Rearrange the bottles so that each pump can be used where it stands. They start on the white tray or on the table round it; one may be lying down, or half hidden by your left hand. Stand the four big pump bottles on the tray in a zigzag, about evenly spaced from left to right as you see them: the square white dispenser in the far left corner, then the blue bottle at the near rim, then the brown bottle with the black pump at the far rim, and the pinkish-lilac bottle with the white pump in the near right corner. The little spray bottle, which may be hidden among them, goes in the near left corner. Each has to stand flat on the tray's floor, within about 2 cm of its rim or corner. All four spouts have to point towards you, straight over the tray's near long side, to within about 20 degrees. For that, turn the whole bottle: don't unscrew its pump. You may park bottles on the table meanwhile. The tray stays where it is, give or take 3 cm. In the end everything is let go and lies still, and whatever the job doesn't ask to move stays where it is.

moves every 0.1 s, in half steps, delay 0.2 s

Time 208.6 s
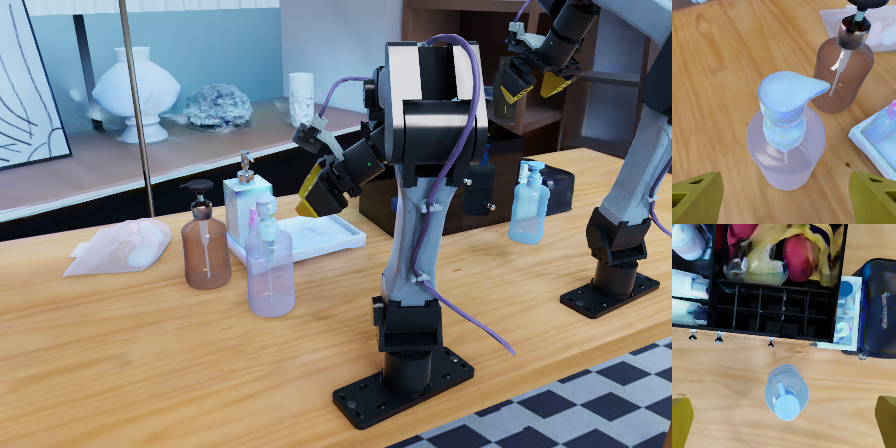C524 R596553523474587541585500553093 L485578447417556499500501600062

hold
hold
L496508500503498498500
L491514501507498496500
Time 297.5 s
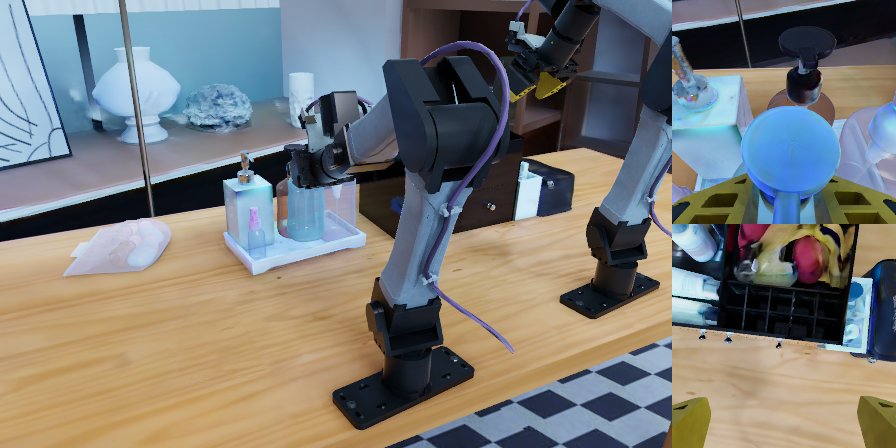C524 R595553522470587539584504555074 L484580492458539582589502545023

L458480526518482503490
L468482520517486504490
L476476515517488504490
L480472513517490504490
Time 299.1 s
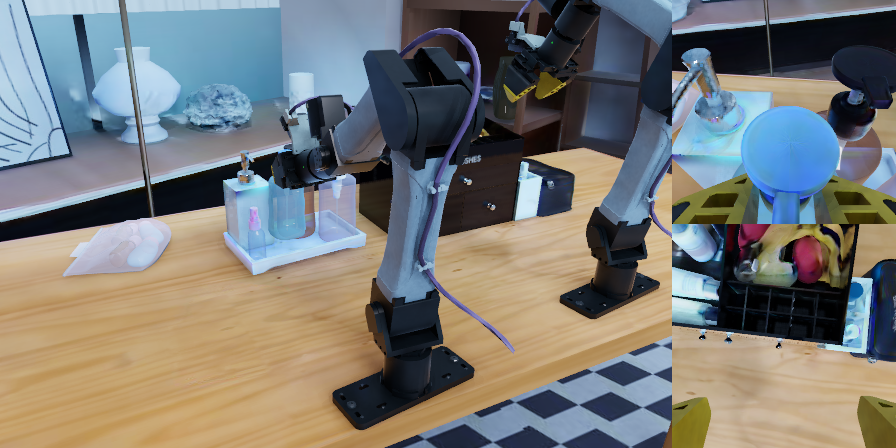C524 R595553522470587539584504555074 L476582497449537578584501554023

hold
hold
hold
L501504502504500502490
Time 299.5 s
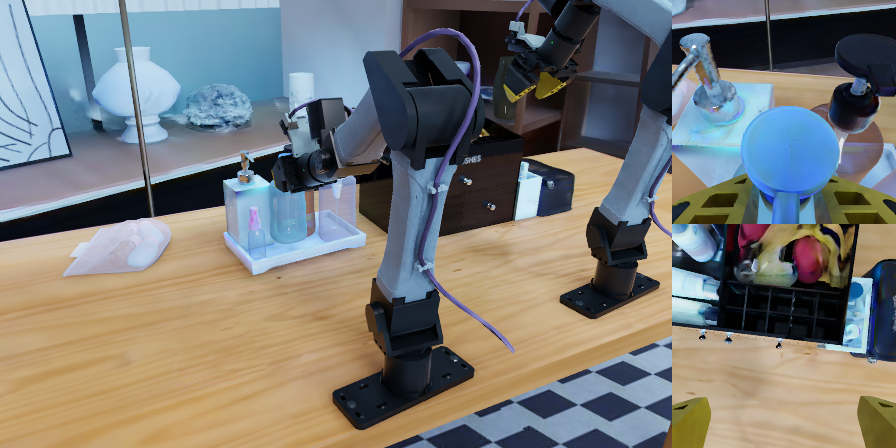C524 R595553522470587539584504555074 L476583496449538577584500555023

L502510503507500503490
L502518503507500503490
L499518506507500503490
L500516507507500503490
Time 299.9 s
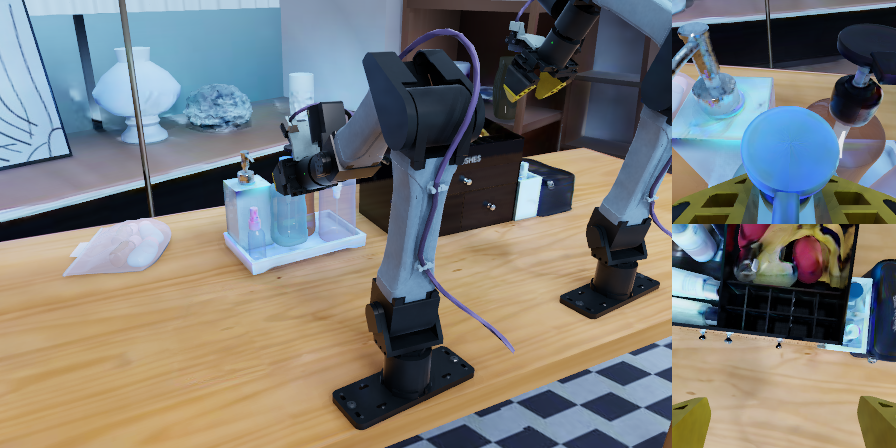C524 R595553522470587539584504555074 L476585496449538577584500555023

L498514508508500505490
L500514507505500504490
L500512507
L500502507
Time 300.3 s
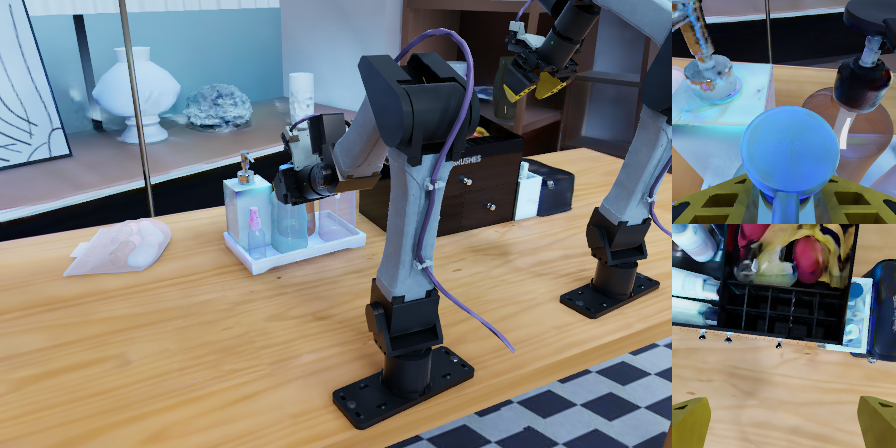C524 R595553522470587539584504555074 L476590496449537578584500555023

L500502504
L500506500498500501490
L501510497494500499490
L501510497
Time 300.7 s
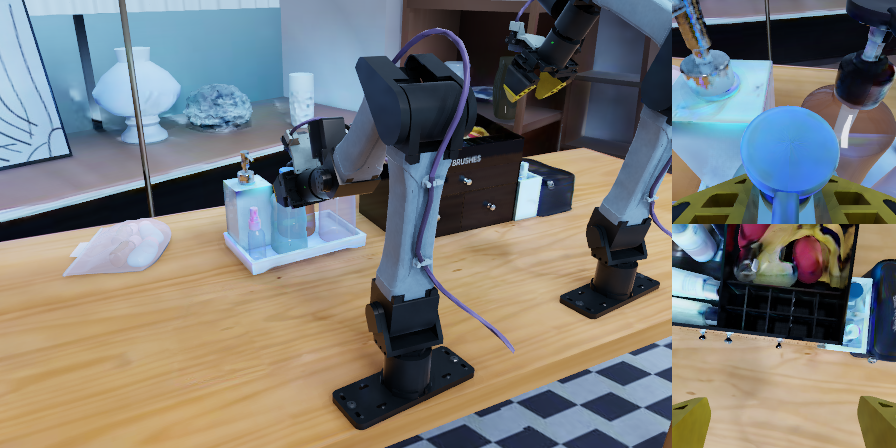C524 R595553522470587539584504555074 L476590496449536578584499555023

L501510497
L501510497
L501510497
L501508497
L501508497
L501508497
L501508497
L501508497
L501508497
L501508497
L501508497
L501508497
L501508497
L501508497
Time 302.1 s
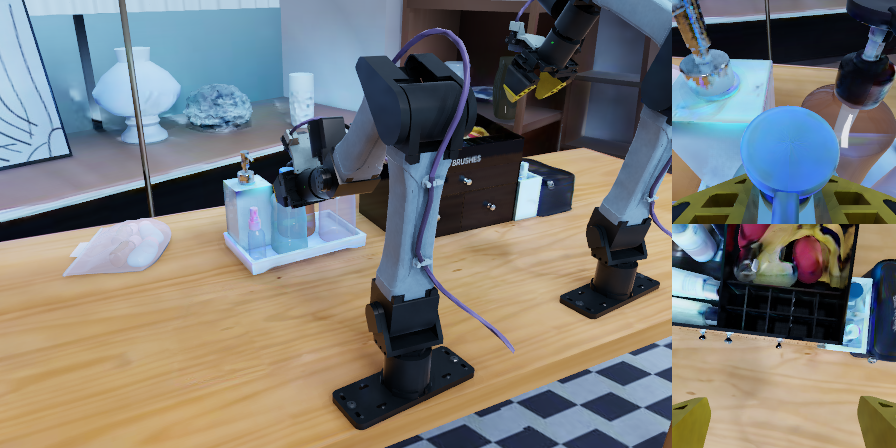C524 R595553522470587539584504555074 L476590496449537578584499555023

L501508497497500499530
L501506497497498499530
L502504499500500500525
L499494503
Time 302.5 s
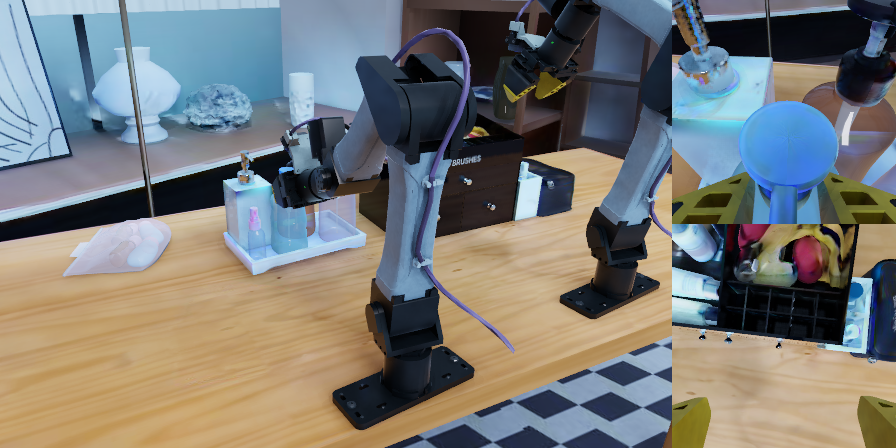C524 R595553522470587539584504555074 L476591495449538577584500555040

L499494503
L499492503
L498492504
L508494495501500502500
L518496487498502501500
L523486472498500501500
L523480457499496503500
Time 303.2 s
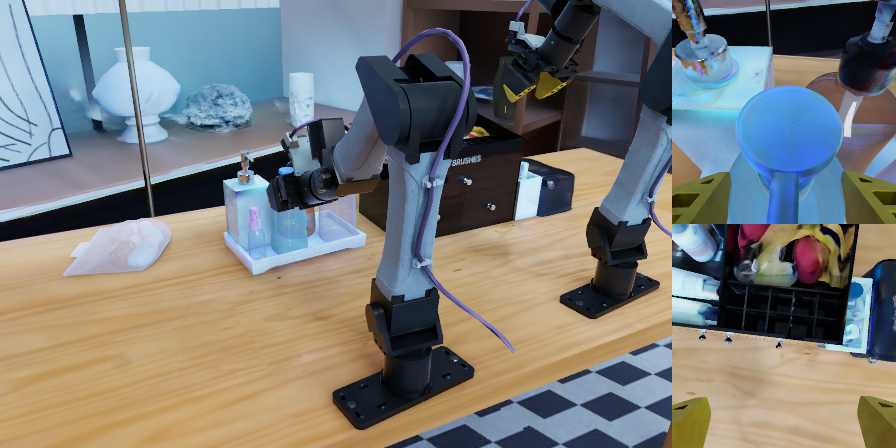C524 R595553522470587539584504555074 L477592495450540576584500555053

L530470446
L536454445507496503500
L535420466513504502507
L532398487515510498507
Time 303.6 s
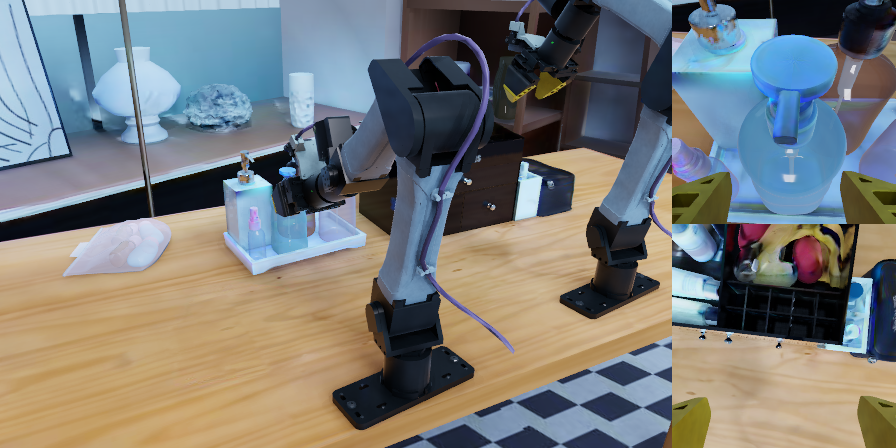C524 R595553522470587539584504555074 L481592486450546573583503555053

L518394496507512493511
L513388502504514491508
L516386499498518489512
L521394492489520490508
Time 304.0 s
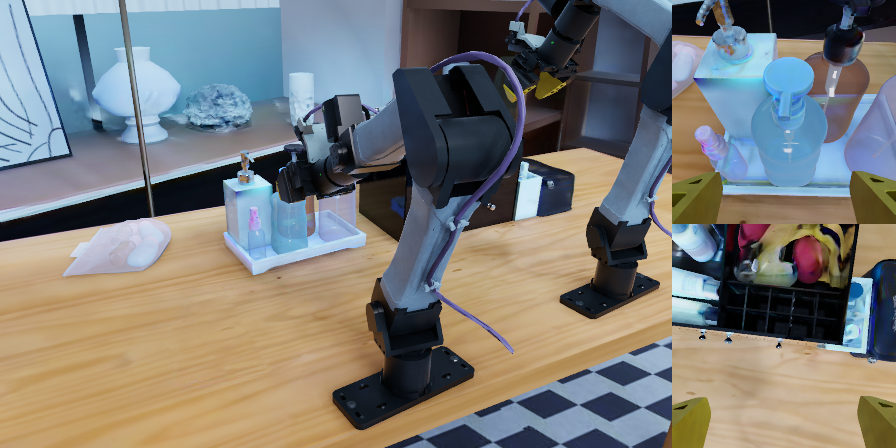C524 R595553522470587539584504555074 L484580483453548574585502553066

L525410494484524489500
L526424496480526487500
L524438497479524485500
L525448499477524486500
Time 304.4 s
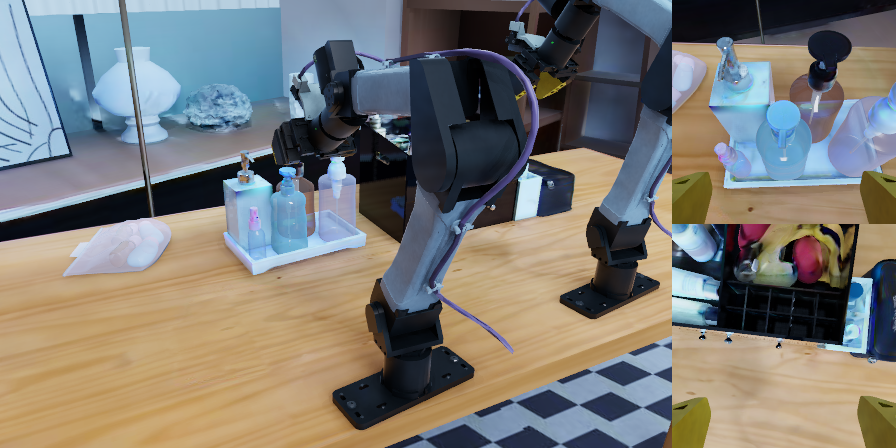C524 R595553522470587539584504555074 L486564481461557572588501547074

L525452499484522489500
L521450499489520490500
L517456501494516494500
L513458506497514495500
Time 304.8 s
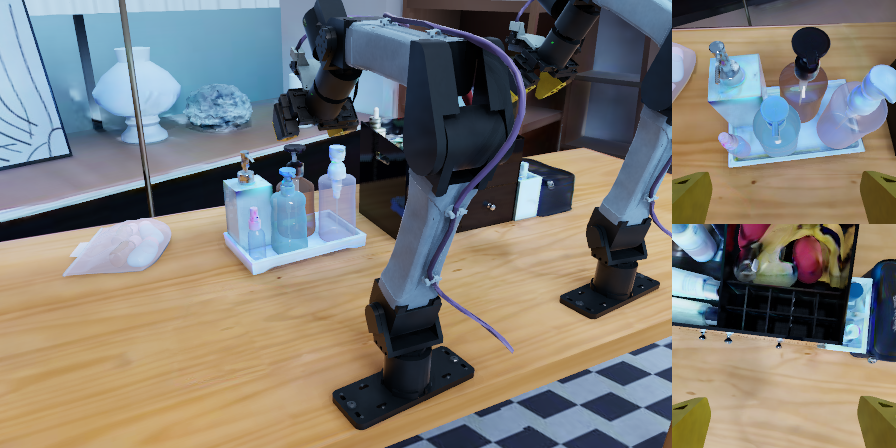C524 R595553522470587539584504555074 L488558479471569566592501540074

L511466510501512497500
L507468515506510499500
L500468519513506502500
L494464525519502507500
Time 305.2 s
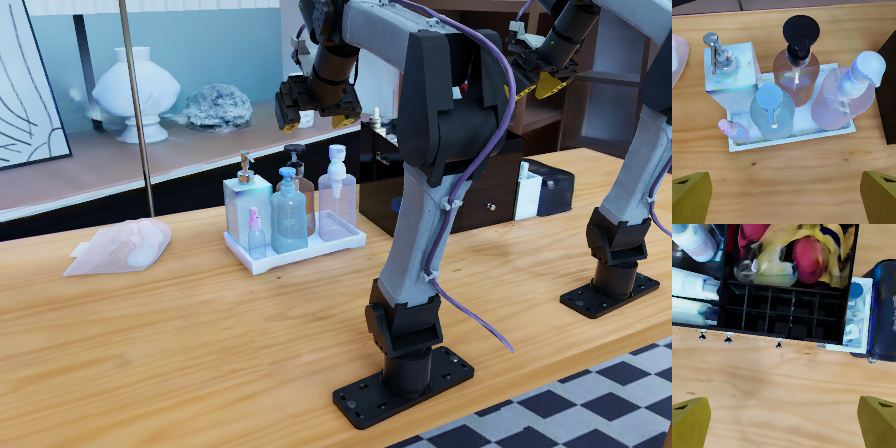C524 R595553522470587539584504555074 L490555477475574562593500537074

L494462528521502508500
L494462528521502508500
L494462528521502508500
L492462529521502508500
L492462529521502508500
L494462528520502506500
L493464526520502506500
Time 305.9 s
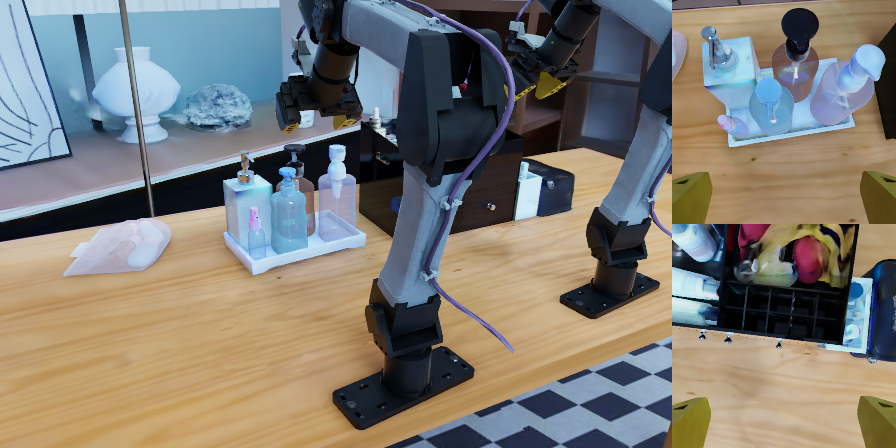C524 R595553522470587539584504555074 L490555476475575562593500537074

L493464526519502507500
L494464525519502507500
L494464525520502506500
L493464526520502506500
L493464526519502507500
L494464525519502507500
L493464526519502507500
L493464526520502506500
L500500500500500500500
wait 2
L497492507
L496490512507500503500
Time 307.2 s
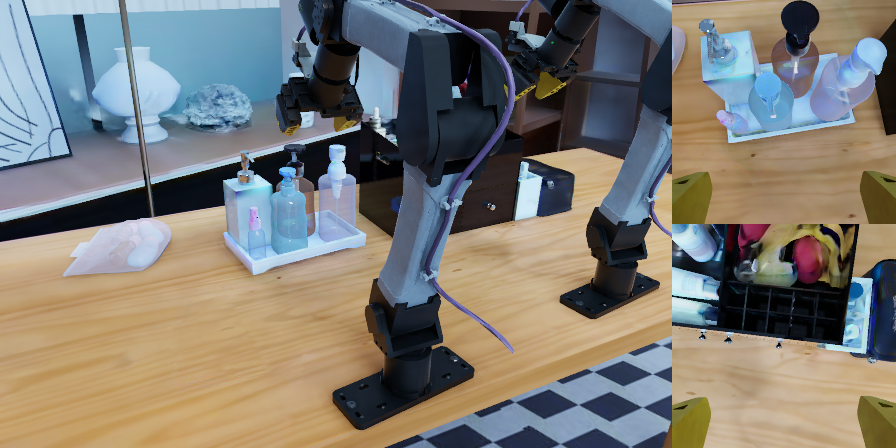C524 R595553522470587539584504555074 L490557475476577560593500537074

L496488512507500503500
L496488512507500503500
L496488512507500503500
L496488512507500503500
L496488512507500503500
L496488512507500503500
L496488512507502503500
L496488512507502503500
L497490511507500503500
L496490509507500503500
L496492509507500503500
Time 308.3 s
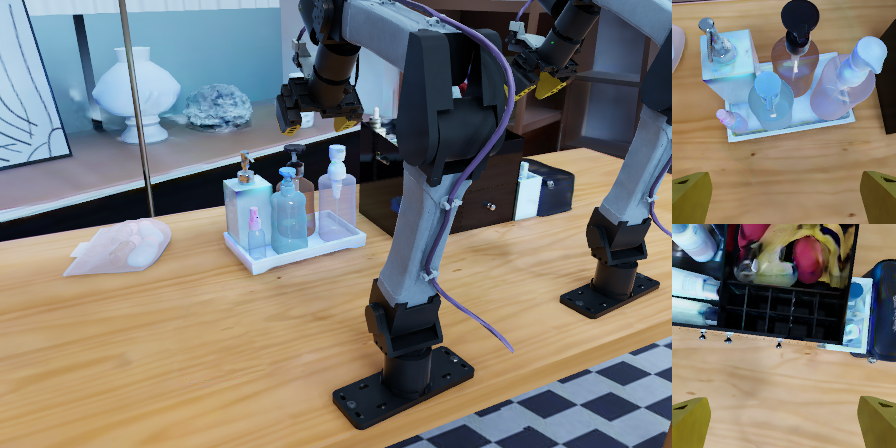C524 R595553522470587539584504555074 L490556475476576560593500537074

done
